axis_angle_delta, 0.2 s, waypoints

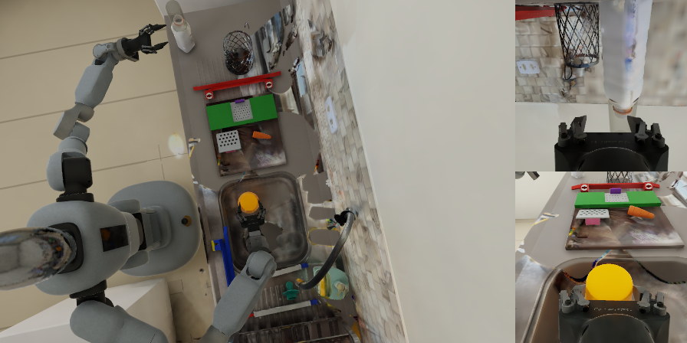R 520 29 36, 1 77 -64, 100 -3 -2, 72. L 330 722 166, 91 -7 40, 7 100 3, 66. Camera 537 16 1456, 3 9 -100, 98 -19 1

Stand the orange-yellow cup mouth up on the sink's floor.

right position: -0.4 0.9 3.8; rotation: 0.48 0.73 -0.49 6.2; gripper: 3.1
left position: -0.5 -3.3 0.4; rotation: 0.27 0.45 -0.85 5.2; gripper: 5.2
